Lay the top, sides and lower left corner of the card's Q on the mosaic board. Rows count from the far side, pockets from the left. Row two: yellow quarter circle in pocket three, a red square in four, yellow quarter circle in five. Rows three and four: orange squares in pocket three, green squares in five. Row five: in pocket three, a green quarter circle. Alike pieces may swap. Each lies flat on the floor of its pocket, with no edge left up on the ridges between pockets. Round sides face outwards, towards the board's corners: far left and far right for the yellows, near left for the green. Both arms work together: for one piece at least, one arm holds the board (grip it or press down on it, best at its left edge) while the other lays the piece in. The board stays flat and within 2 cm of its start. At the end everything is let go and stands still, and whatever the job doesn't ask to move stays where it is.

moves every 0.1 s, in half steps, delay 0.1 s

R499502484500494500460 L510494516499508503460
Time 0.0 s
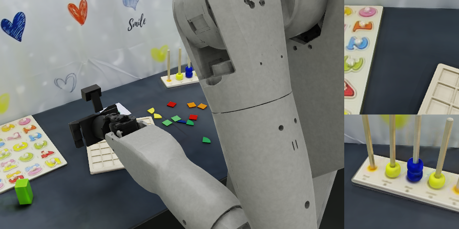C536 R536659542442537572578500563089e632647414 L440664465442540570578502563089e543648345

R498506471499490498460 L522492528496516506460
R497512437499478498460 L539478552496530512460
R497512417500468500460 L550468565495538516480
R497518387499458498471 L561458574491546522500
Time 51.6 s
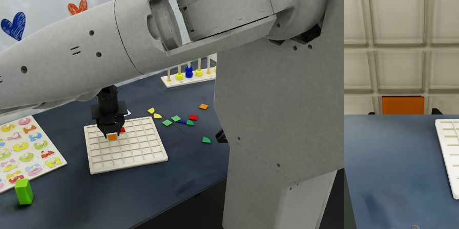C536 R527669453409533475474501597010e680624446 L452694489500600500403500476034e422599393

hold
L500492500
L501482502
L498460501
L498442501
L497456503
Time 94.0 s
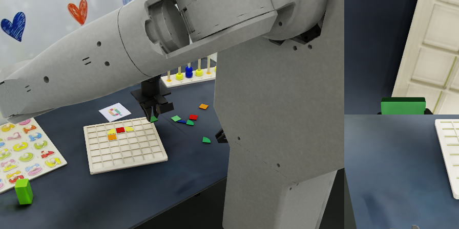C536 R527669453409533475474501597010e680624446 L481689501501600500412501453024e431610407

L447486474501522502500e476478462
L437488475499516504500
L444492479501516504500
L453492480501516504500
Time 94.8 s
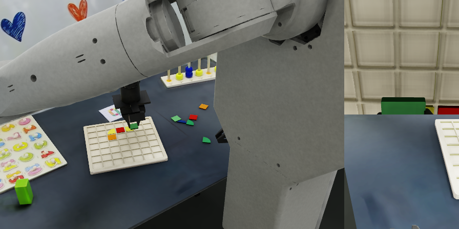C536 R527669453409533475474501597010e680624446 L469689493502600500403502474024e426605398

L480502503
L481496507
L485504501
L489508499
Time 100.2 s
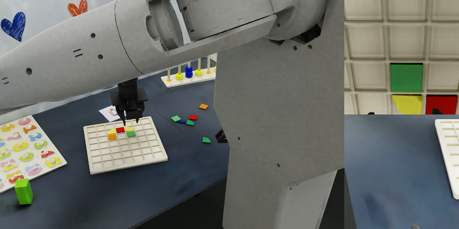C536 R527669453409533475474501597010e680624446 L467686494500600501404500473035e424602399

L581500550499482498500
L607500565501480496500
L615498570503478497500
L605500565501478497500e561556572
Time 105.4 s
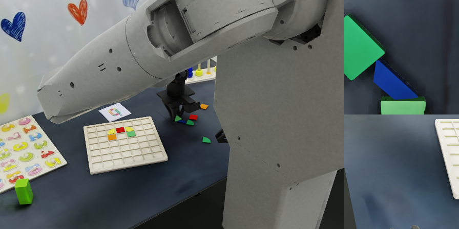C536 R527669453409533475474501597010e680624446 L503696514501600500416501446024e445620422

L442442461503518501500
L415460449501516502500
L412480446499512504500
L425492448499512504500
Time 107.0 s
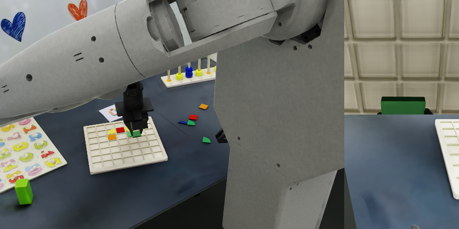C536 R527669453409533475474501597010e680624446 L471690486502600500403502476024e424604393

L483500500
L487504498
L489508499
L491510499
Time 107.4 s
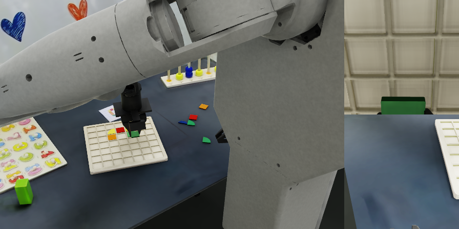C536 R527669453409533475474501597010e680624446 L469691487501600501403501476024e424604393

L494504502
hold
L496498499
L496496499
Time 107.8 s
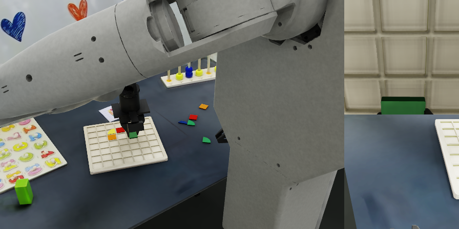C536 R527669453409533475474501597010e680624446 L468692487501600501403501475024e425604392

L496496501
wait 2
L499504498
L499510496501498502500
L501516496
L501518496
L499512496
L499506498
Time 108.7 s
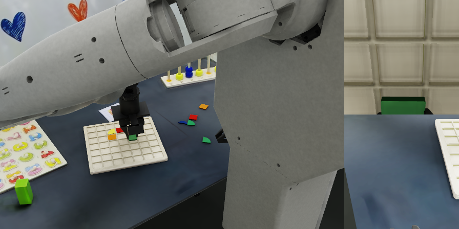C536 R527669453409533475474501597010e680624446 L468694486500600501403500475024e425605392

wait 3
L503500501
hold
L503500503
L503500503
hold
hold
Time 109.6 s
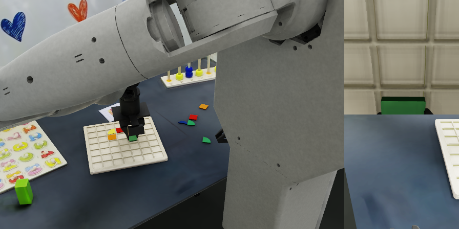C536 R527669453409533475474501597010e680624446 L468694486500600501403500475024e425605392

hold
hold
L501498502
L499498503500502500500
hold
L497496503
L499496503
hold
hold
hold
L499500498
L499502496500498500500
L500502494
L499502492
L498502494
hold
hold
L499500496
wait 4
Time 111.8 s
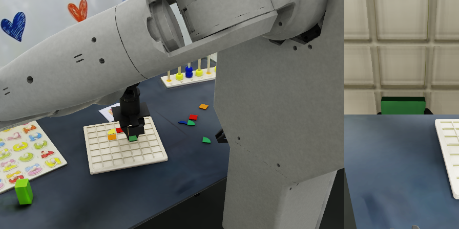C536 R527669453409533475474501597010e680624446 L468694486500600501403500474024e425605392

hold
L501500502
hold
L501502502
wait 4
L500500500500500500513
L500500500500500500513
L500500500500500500510
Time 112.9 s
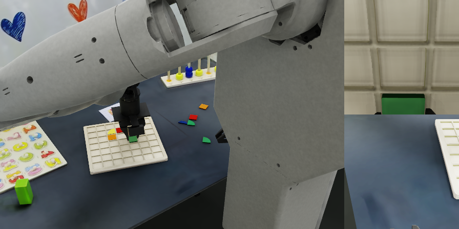C536 R527669453409533475474501597010e680624446 L468694486500600501403500474034e425605392

hold
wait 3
L500492500
L500484500
L501460502
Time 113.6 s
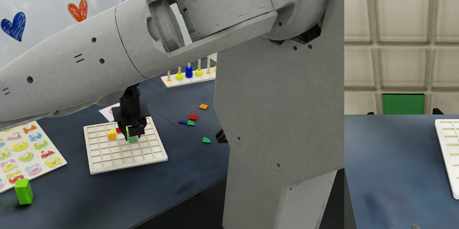C536 R527669453409533475474501597010e680624446 L469694486500600501403501474035e425604392

L498442501
L493454504
L488476508
L494496502
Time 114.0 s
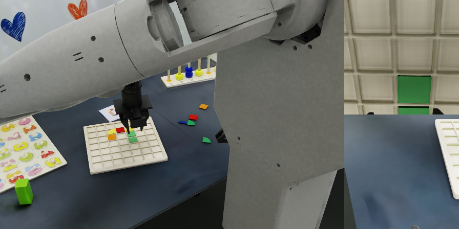C536 R527669453409533475474501597010e680624446 L470686486501600501403501474035e424602391

hold
hold
hold
hold
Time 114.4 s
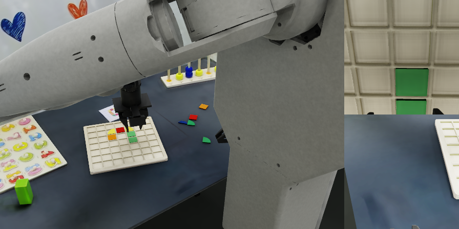C536 R527669453409533475474501597010e680624446 L470686486501600501403501474035e423602392

L511498501500494500500
L522498501500486500500
L551498501499470498500
L578500500501460497500
L609498505501452496500
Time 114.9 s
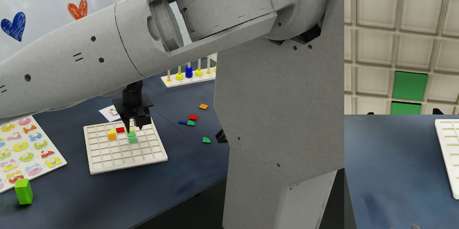C536 R527669453409533475474501597010e680624446 L473686485498600501411498455035e425605393

L621498503501448496500
L622498504501446496500e552572529
L621500503501444496500e556572527
L622502498499446496500
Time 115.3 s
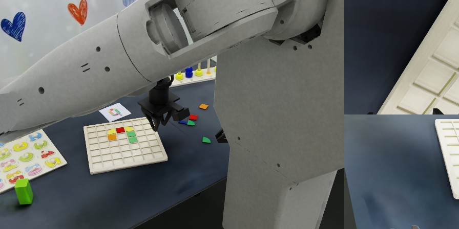C536 R527669453409533475474501597010e680624446 L493684487499600502437501423035e433615398

L620502497499448496500
L609498503501454496500
L595496505503458497500
L580498504501462497500e532520538
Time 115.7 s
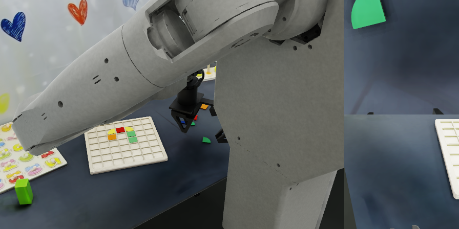C536 R527669453409533475474501597010e680624446 L512685487499600501467500406035e442625403

L571502503501468497500e524512538
L547514503499482498500
L529522511502490499500
L513526506
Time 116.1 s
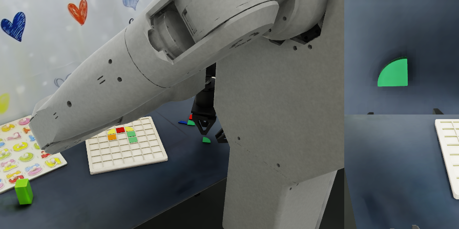C536 R527669453409533475474501597010e680624446 L522687487500600500482501402035e447628408

L509524501
L508514497
L504506501e498496505
L505500502e496494508
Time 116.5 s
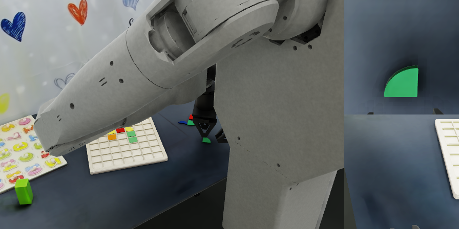C536 R527669453409533475474501597010e680624446 L522690487500600500483500401035e448629408

hold
L500496506
L500496506
L501498504
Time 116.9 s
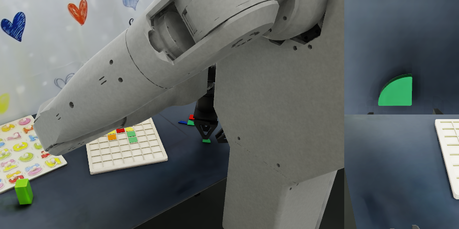C536 R527669453409533475474501597010e680624446 L523691486500600500483500401035e448629408

hold
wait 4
L501508502500498500500
L499516503500494500500
L499520503
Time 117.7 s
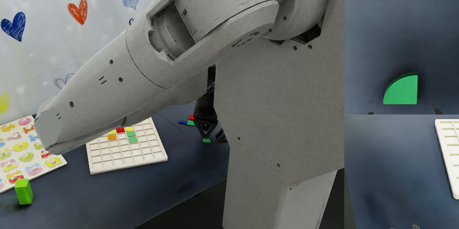C536 R527669453409533475474501597010e680624446 L522691487500600500485500401035e448629408

L500512500
L504512499
L504514499
L502518499
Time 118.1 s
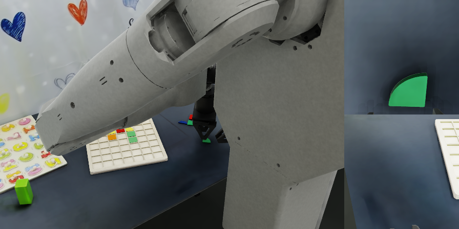C536 R527669453409533475474501597010e680624446 L522694488500600501486501401035e449630408

L503516497
L503510497
L505504496
L503502497
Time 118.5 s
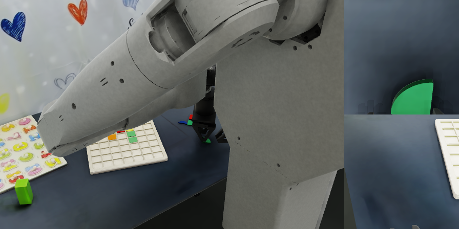C536 R527669453409533475474501597010e680624446 L522695488500600500486500401035e449630408

L503502497
L503502497
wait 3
L501504497
L500508494
L501514496
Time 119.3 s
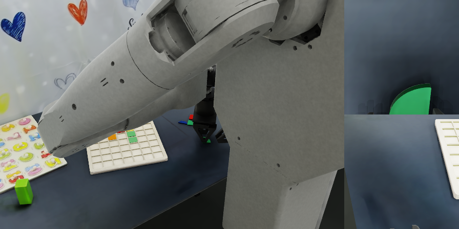C536 R527669453409533475474501597010e680624446 L522696488500600500486500401035e450630408

L499516496
L497518499
L499512498
L499510498
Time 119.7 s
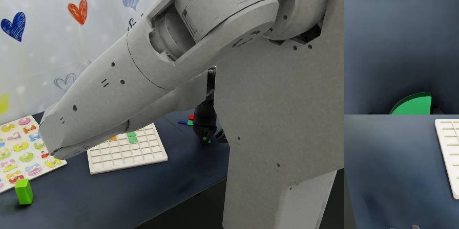C536 R527669453409533475474501597010e680624446 L522697488501600500486500401036e450631407

L499508498
L499508498501498502484
L499508498501498502484
L501508502502500499490
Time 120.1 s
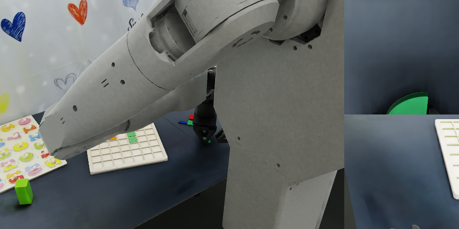C536 R527669453409533475474501597010e680624446 L522697487500600499486499401027e450631407

L501508502
L501508502
L501508502
L501508502503500501507
L501508502
L501508502
L501508502
L501508502
L501508502
L501508502
L501508502
L501508502
L501508502
L501508502
L501508502
L501508502
L501492502
L501476502
L501470502502518499500
L498468501500534500500
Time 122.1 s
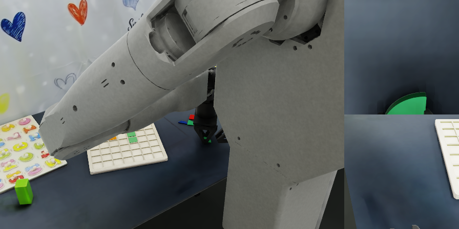C536 R527669453409533475474501597010e680624446 L523697487501600500484500401023e450631408

L492472507501550502500
L488476508503558501500
L490480508503564501500
L492480507501562502500
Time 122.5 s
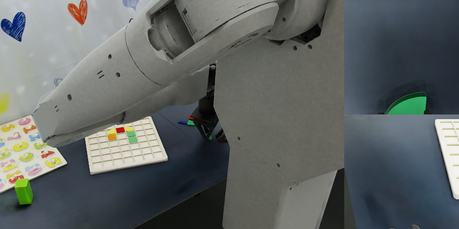C536 R527669453409533475474501597010e680624446 L524693487501600500449501414023e446626411

L491480510501562504500e488482515
L492478513503562501500e493490511
L496482512503562501500
L498490505499560503500
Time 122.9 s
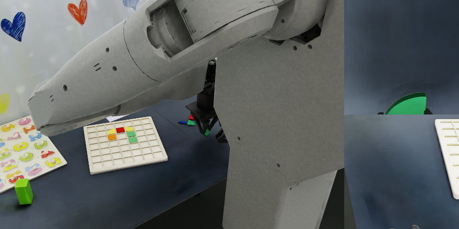C536 R527669453409533475474501597010e680624446 L523691488501600500414501449023e444622415

L496492512501556502500e499496511
L493488523504550501500e507506502
L494496515503542501500
L500512494499538503500
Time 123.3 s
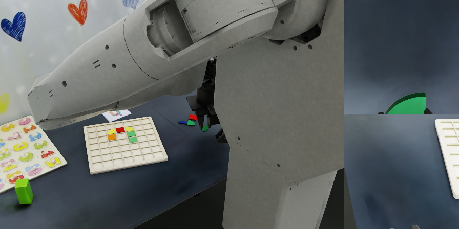C536 R527669453409533475474501597010e680624446 L523689491501600501402501480023e443621417

L499516503501524502500e511512494
L493516515503512503500e515522488
L491518511
L500524494
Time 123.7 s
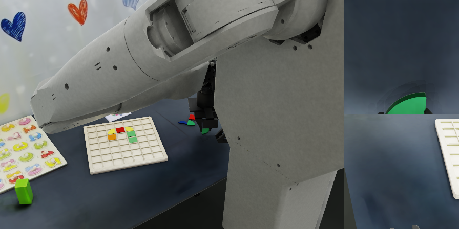C536 R527669453409533475474501597010e680624446 L523692492501600502400501495023e445623416

L502512495
L499500503
L496494506
L494496506
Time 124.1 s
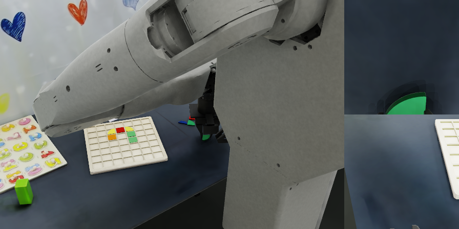C536 R527669453409533475474501597010e680624446 L523695490500600500400500496023e446624415

L496496506
L496494506
L497496503
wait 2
L498506501
L498512501
L500508500
L500508500
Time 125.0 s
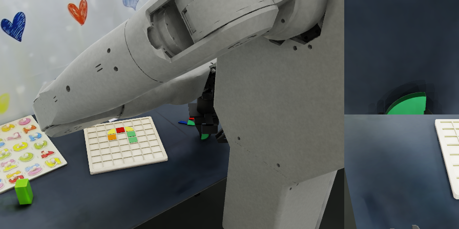C536 R527669453409533475474501597010e680624446 L522696491500600501400500496023e446624415

L504510499e509514490
L503508497499502498514e509514490
L504508494497500499513
L501504496498500501509
